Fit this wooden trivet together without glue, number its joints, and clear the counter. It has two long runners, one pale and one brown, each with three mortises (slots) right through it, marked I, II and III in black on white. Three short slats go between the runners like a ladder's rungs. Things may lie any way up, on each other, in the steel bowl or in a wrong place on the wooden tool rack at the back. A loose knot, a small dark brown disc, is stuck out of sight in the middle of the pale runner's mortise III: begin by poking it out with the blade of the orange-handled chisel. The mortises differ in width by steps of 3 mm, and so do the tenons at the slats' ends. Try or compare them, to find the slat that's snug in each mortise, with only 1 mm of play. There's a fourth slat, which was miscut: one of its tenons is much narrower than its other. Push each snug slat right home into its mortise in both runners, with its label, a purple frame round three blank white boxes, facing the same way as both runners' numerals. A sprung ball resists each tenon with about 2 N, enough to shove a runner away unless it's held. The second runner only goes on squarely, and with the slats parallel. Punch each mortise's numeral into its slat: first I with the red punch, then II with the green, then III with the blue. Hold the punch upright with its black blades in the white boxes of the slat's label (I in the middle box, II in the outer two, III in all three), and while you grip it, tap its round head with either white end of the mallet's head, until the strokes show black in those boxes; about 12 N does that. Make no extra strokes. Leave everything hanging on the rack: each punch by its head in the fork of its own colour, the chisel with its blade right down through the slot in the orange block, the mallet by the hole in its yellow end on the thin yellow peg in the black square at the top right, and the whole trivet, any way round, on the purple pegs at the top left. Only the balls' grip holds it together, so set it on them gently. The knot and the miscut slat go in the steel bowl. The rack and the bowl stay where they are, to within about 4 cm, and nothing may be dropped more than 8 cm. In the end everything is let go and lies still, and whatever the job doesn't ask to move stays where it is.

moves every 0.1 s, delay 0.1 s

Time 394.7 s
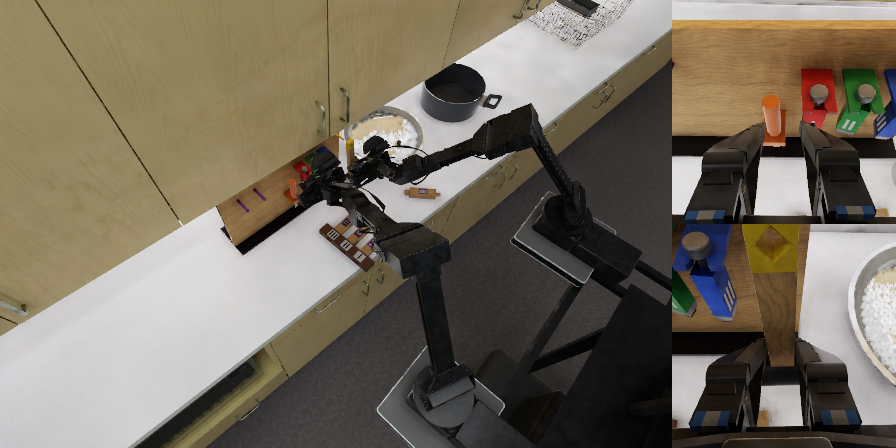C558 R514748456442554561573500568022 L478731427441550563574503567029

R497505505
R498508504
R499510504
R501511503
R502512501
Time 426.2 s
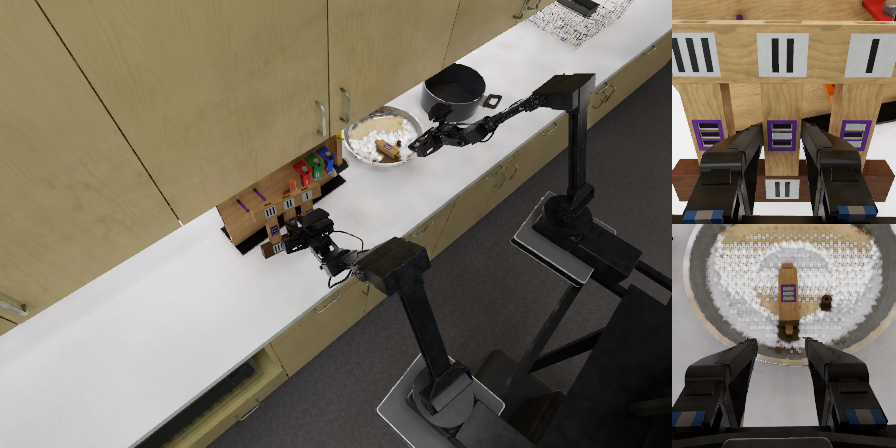C558 R568752484447567552571502570040 L466742400441529576580512558030

L477492496514495503490
L480492496514496503490
L480492496513496503490
L480493499510496503490
L483493504507497503490
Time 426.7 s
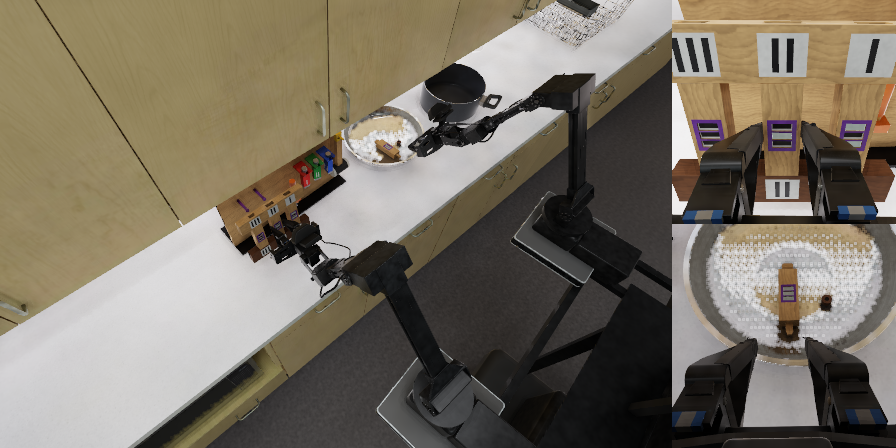C558 R568752484447567552571502570040 L458741397435516574576504565030

L487493507506499502490
L489493507505499502490
L490494504504499502490
L491493505504499502490
L492493507503500501490
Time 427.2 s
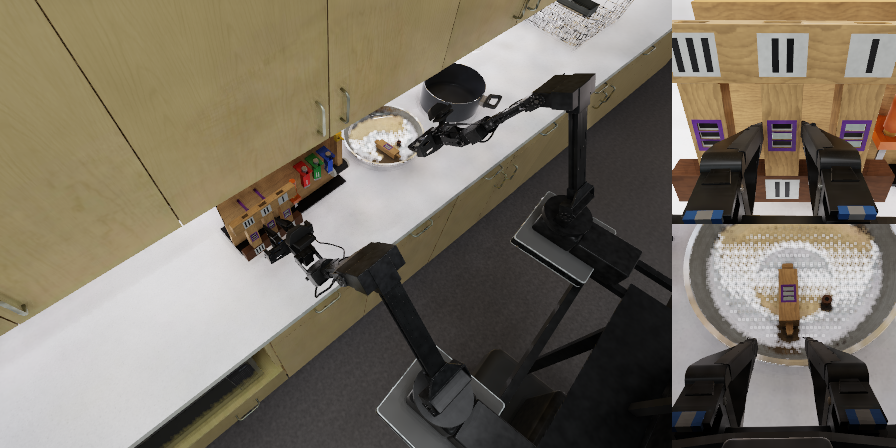C558 R568752484447567552571502570040 L453741399433511574574502567030

L492492509503500501490
L492493508
L494495505
L496495503
L497494502
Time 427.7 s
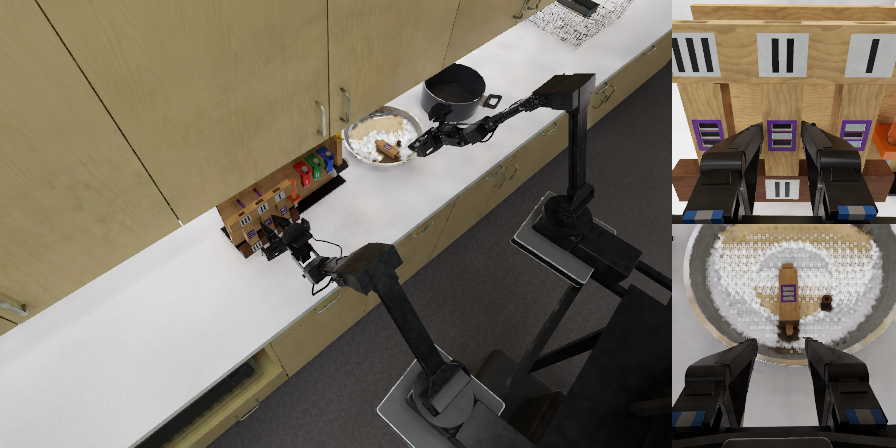C558 R568752484447567552571502570040 L451741401433511573574501567030

L498494502
L498494502
L497494501
L498495502
L500497501
hold
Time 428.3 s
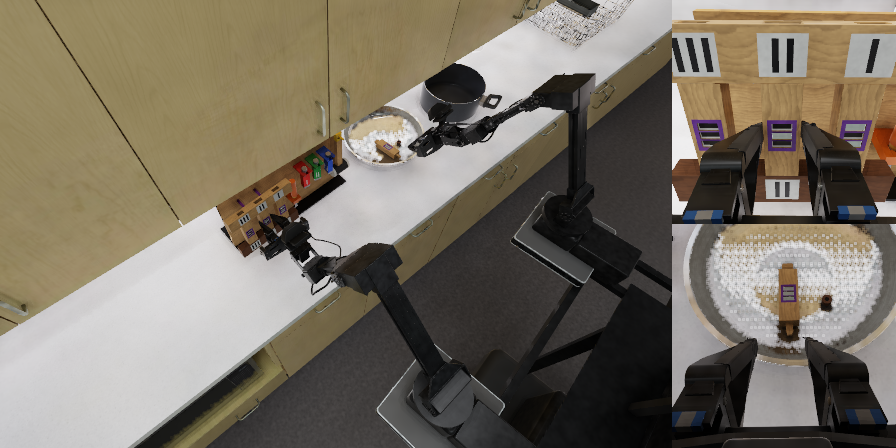C558 R568752484447567552571502570040 L451740401433509573574501567030

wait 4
L500500502
L498498503
L497497505
L496498506500501501490
L496498507
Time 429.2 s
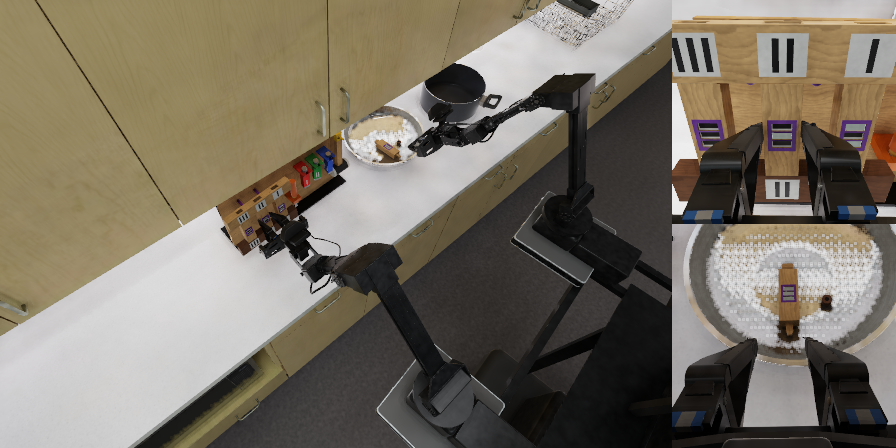C558 R568752484447567552571502570040 L450739402433508574574501567030

L496500506
L494500506
L494501506
L495501504
L495502504
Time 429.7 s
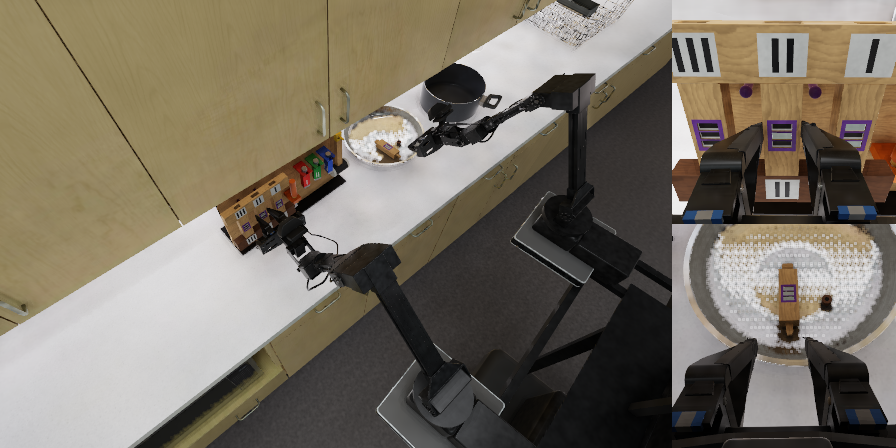C558 R568752484447567552571502570040 L448738405433507574575501567030

L494501505
L495501506
L494502506
L494502506
L495502505
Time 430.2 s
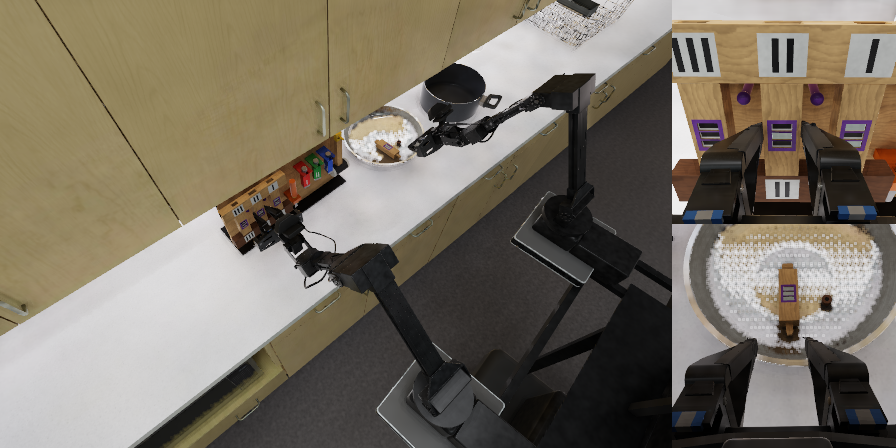C558 R568752484447567552571502570040 L446738407433507574575501567030

L495501505
L494501506
L495501505
L495502505
L495503506
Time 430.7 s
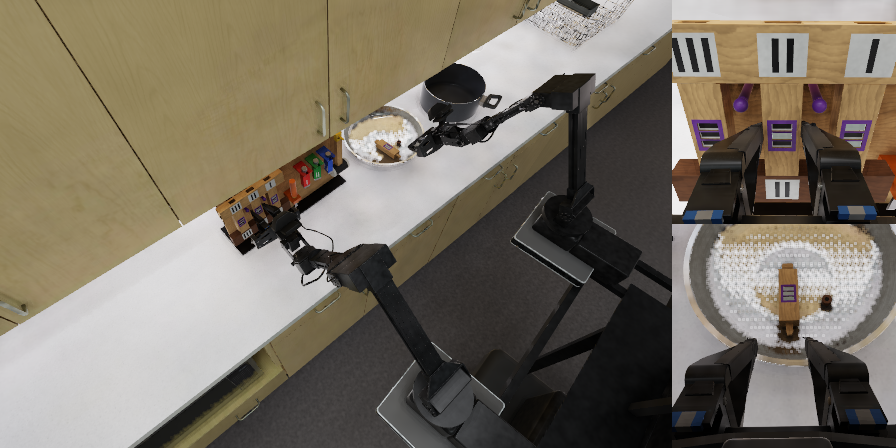C558 R568752484447567552571502570040 L444738409433507574575501567030

L495502505
L496503505
L495503505
L496504505
L496502504
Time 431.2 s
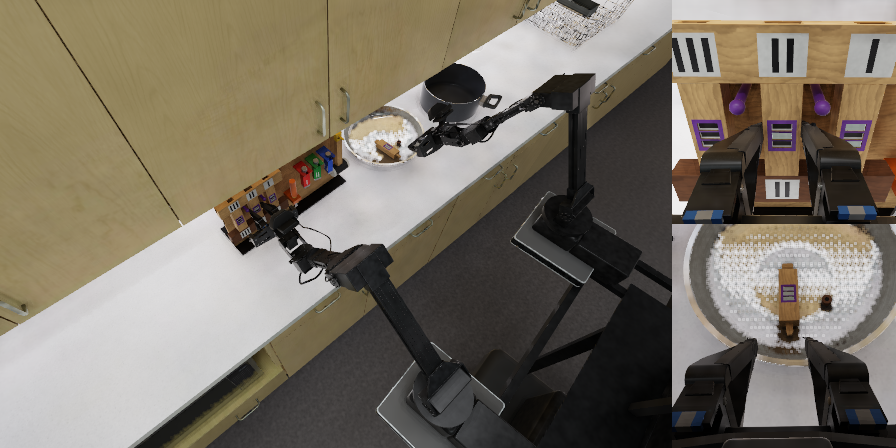C558 R568752484447567552571502570040 L442740411433508574575501567030

L497500502
L498500501
hold
hold
hold
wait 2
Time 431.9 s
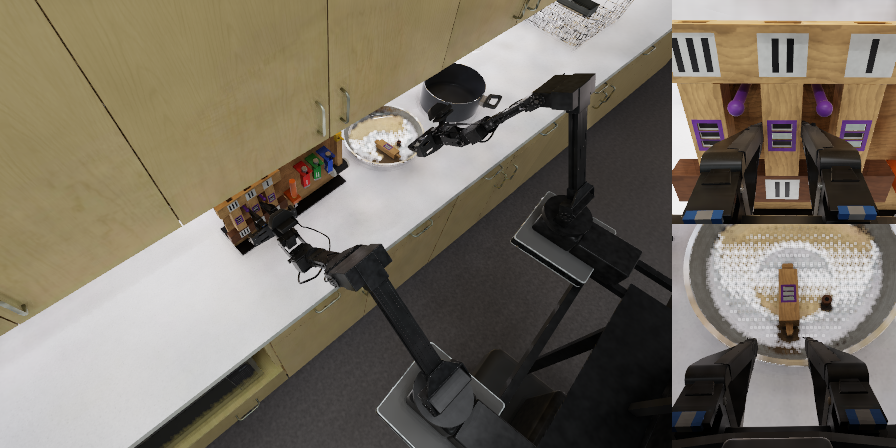C558 R568752484447567552571502570040 L442740412433508574575501567030

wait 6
L501501500
hold
L500501501
L500502500
L501502500
L501501500
L501502500
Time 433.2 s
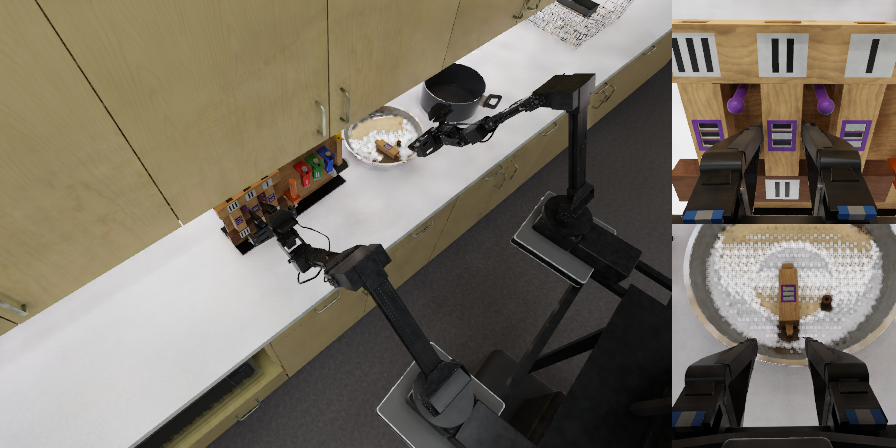C558 R568752484447567552571502570040 L441741412433508574575501567030

L500502501
L500502501
hold
L501501500
L501501500
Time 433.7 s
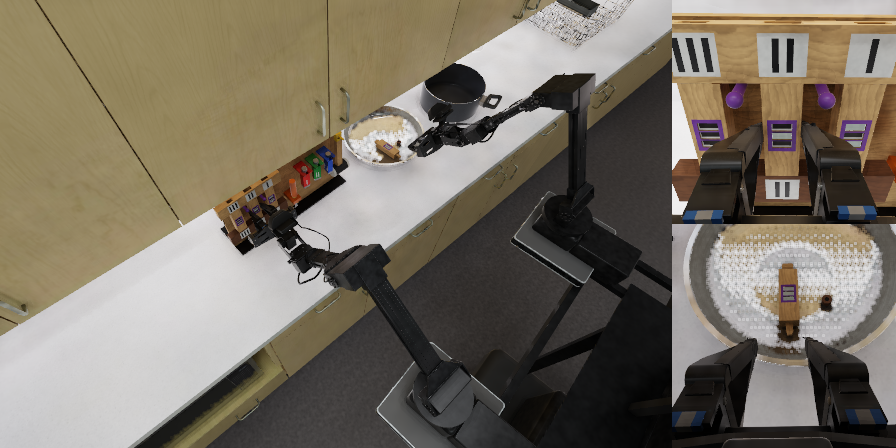C558 R568752484447567552571502570040 L441742412433508574575501567030

L500501500
hold
hold
hold
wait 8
L500501500500500501514
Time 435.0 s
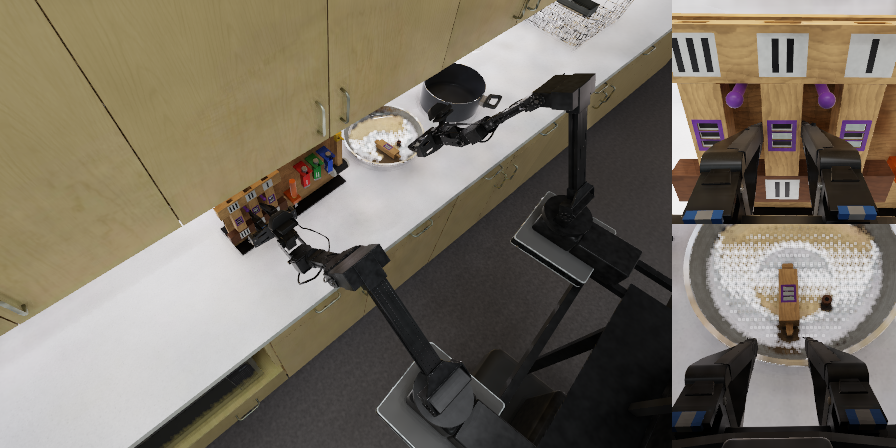C558 R568752484447567552571502570040 L441742412433507574574501567030

L500501500500500501512
L501502500500500500509
L501503499
L501504499
L501504499
L504503496
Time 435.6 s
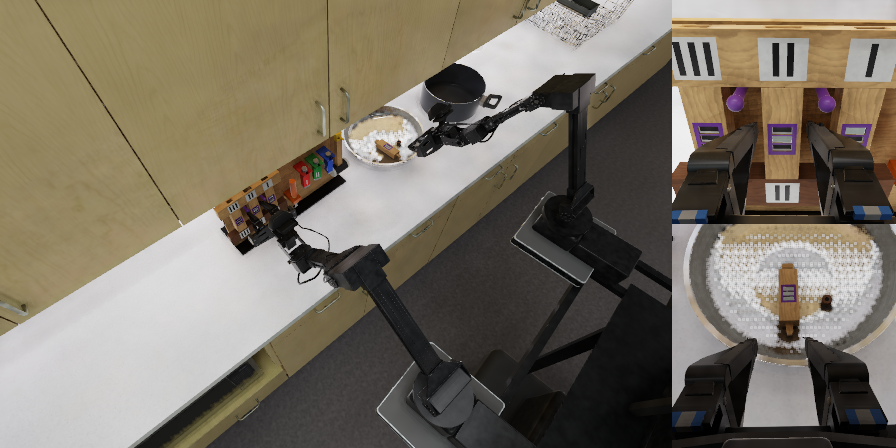C558 R568752484447567552571502570040 L441741412433506574574501567041

L507501493
L512499488
L515494484
L518486480
L519484479
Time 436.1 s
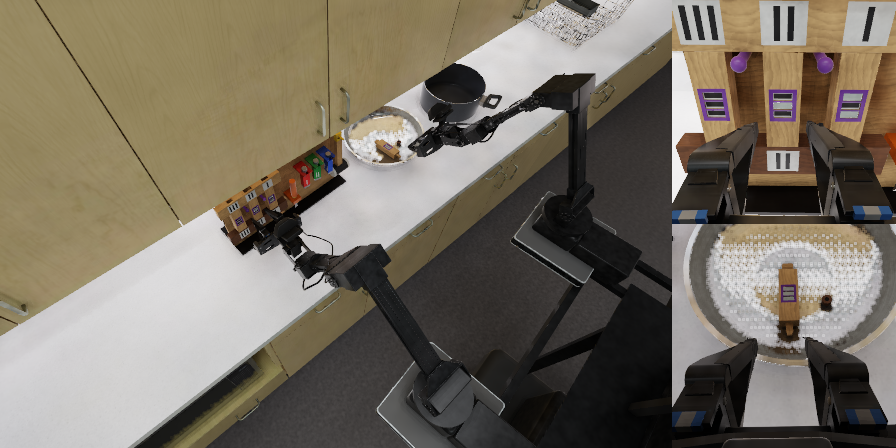C558 R568752484447567552571502570040 L446745407433509574574501567041

L514486484
L513488486
L512488487
L511488488
L510489490
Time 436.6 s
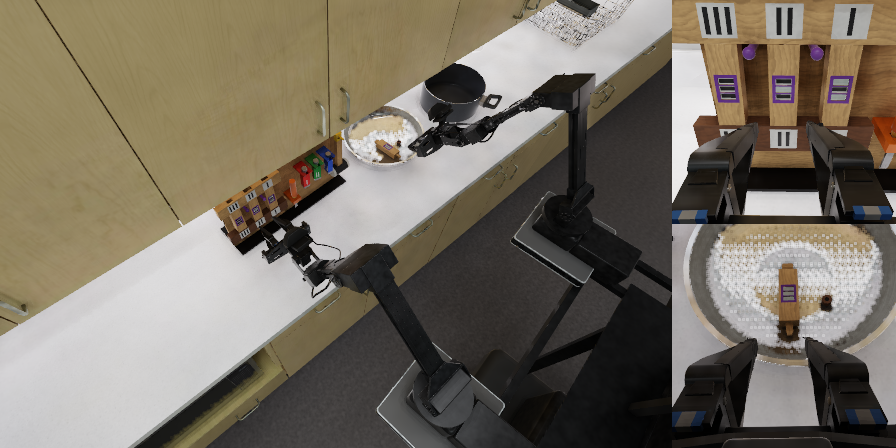C558 R568752484447567552571502570040 L452744400433508574574501567041

L508489492
L505491495
L505491496
L505490495
L506490494
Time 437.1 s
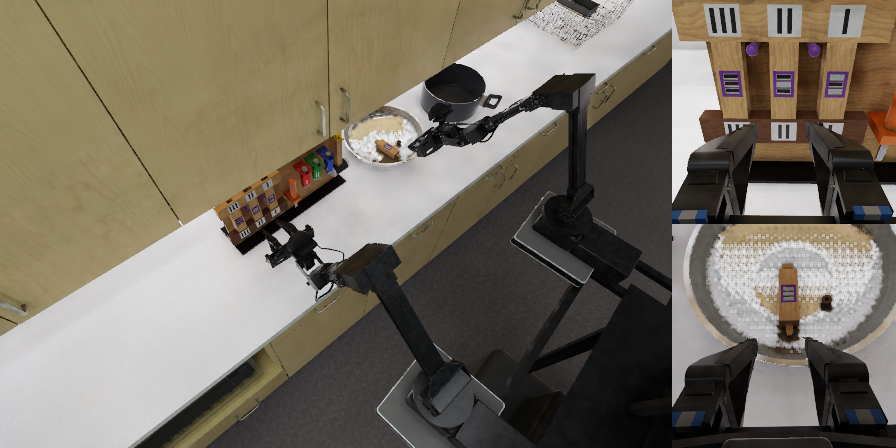C558 R568752484447567552571502570040 L454743397433508574574501567041

L507491493
L505491495
L503491498
L502492499
L501492500
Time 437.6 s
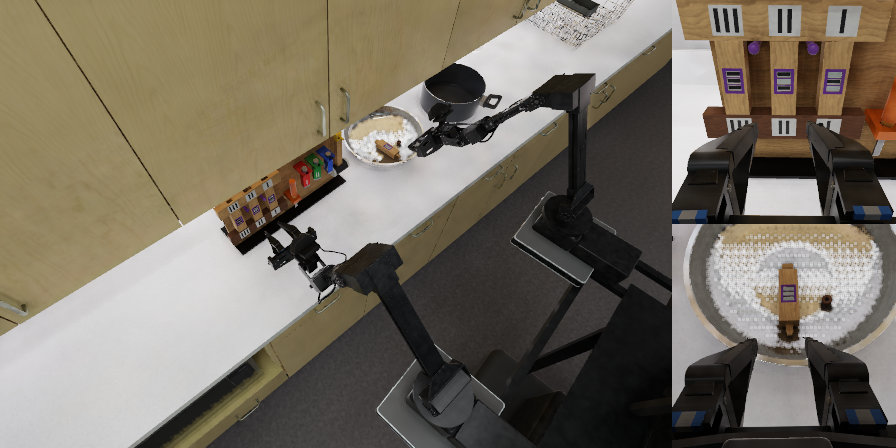C558 R568752484447567552571502570040 L456743395433508574574501567041

L501492500
L501492500
L501494500
L501497500
hold
hold
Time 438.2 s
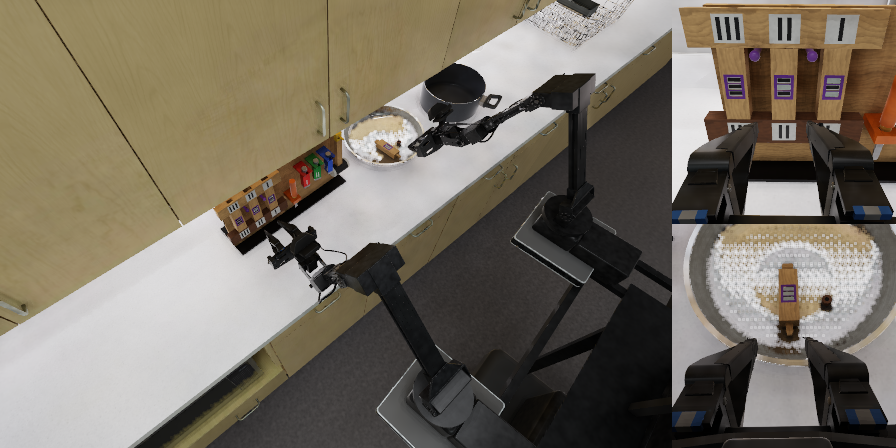C558 R568752484447567552571502570040 L456741395433507574574501567041

hold
hold
hold
hold
hold
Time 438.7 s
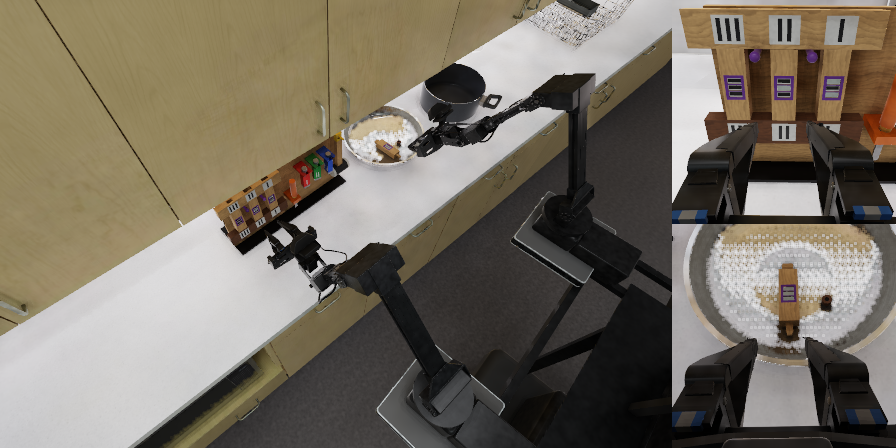C558 R568752484447567552571502570040 L456741395433507574574501567041

hold
hold
hold
hold
hold
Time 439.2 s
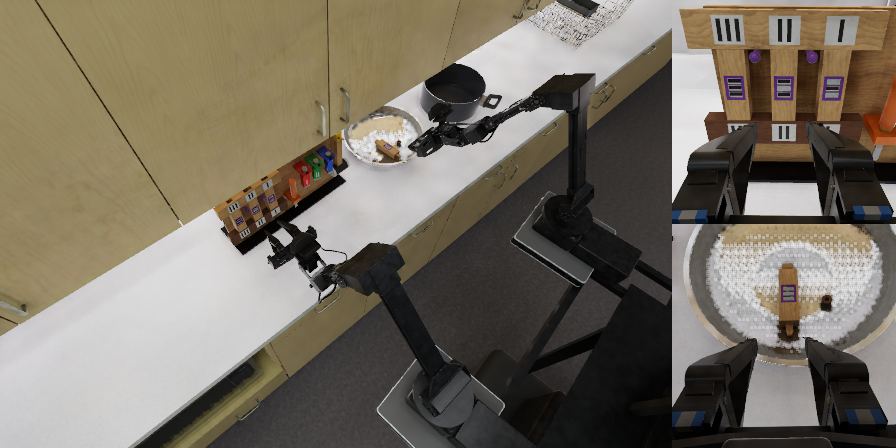C558 R568752484447567552571502570040 L456741395433507574574501567041

hold
hold
hold
hold
hold
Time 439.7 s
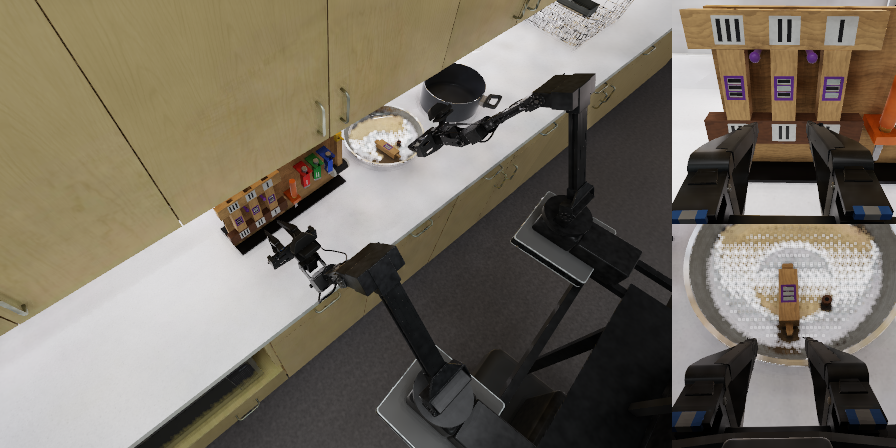C558 R568752484447567552571502570040 L456741395433507574574501567041

done
